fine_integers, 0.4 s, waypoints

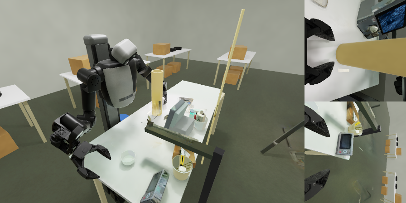R 387 -432 225, 77 32 -55, 39 -92 0, 92. L 81 452 56, 32 -82 -48, -93 -36 -1, 63. Camera 806 -623 807, -54 69 -48, 79 61 -1
38700,-43198,22520,-25627,-5203,-13731,9240,8061,45229,5615,18994,-13004,11277,6318

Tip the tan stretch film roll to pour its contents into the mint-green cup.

38700,-43198,22520,-25627,-5203,-13731,9240,7446,44945,5005,18861,-13211,11086,6232
